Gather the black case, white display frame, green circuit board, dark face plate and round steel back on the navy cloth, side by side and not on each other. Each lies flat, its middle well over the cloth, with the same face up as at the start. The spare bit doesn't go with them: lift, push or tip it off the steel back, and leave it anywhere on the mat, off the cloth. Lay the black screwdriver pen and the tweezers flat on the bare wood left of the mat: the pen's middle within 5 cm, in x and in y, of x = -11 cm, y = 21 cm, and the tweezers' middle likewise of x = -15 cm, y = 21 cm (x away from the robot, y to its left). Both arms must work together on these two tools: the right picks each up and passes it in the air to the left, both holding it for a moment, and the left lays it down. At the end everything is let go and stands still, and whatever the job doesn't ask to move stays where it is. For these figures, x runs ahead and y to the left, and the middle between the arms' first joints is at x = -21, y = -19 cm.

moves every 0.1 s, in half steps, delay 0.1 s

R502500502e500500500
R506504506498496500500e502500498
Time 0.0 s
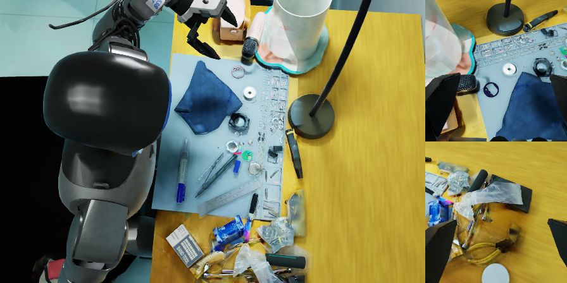C574 R503686219577558527532502405082e443684223 L510692354572560464457497410082e449688357

R512508512496492502500e506500496
R521512519492486502500e510498494
R527514527490482500500e512498492
R533518539488476500500e514498492
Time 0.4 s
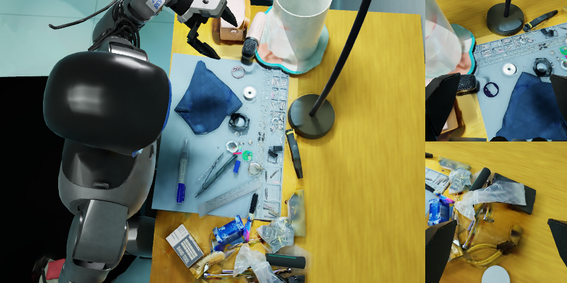C574 R505688221575560529536501407082e444684222 L510692354572560464457497410082e449688357

R538520549488472498500e518496489
R540522557486470498500e520496487
R538524567488468496500e522496487
R537524577490464496500e524494487
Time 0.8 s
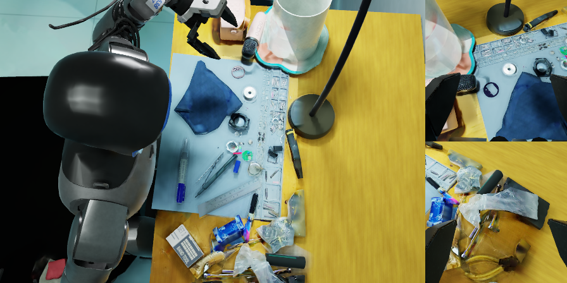C574 R511691227570562535547496412082e446683221 L510692354572560464457497410082e449688357

R533526587492464494500e524494487
R527524593494464492500e526494487
R518524601498464492500e524494489
R510524606502466492500e526494489
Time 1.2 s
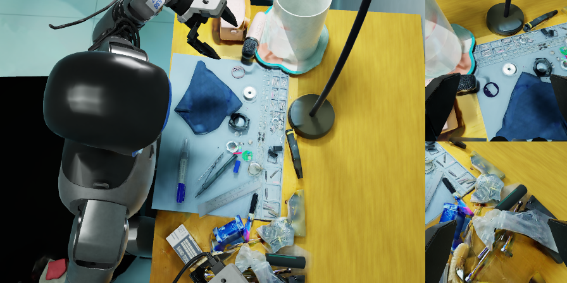C574 R517697243563563546565489425082e450682218 L510692354572560464457497410082e449688357

R500524606506468494500e526492489
R490522606510472498500e526492491
R480520603512476500500e526492491
R469522599514480504500e522492491
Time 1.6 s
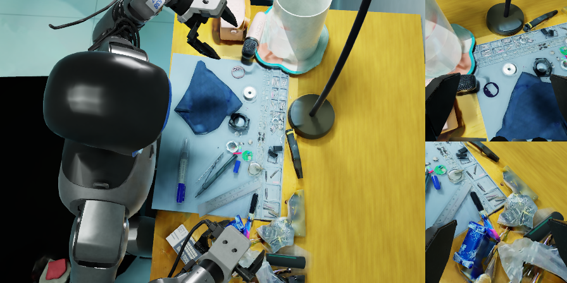C574 R518702260556560557577490437082e454681216 L510692354572560464457497410082e449688357

R461522589516484505500e518490491
R455520580516488509500e518490493
R450518570516492511500e516490493
R450516560515496515500e516490493
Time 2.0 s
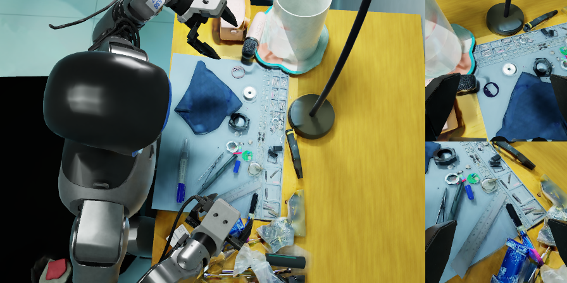C574 R511707273548558565581498442082e458679215 L510692354572560464457497410082e449688357

R450518550513500518500e516490493
R449518542511502520500e514490496
R449518532509504520500e510490496
R451516524507506520500e508492496
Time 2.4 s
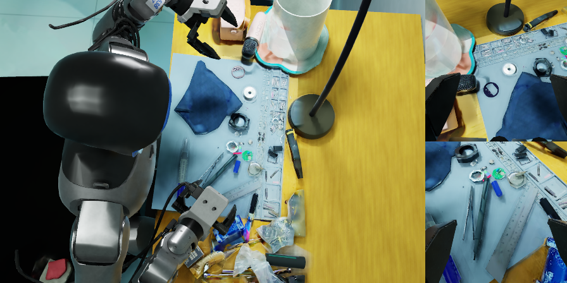C574 R504712280543560567580510440082e460677214 L510692354572560464457497410082e449688357

R457512518505506518500e506492496
R462508513505506516500e508494498
R468506511502504512500e506494498
R476502509502502510500e506496498
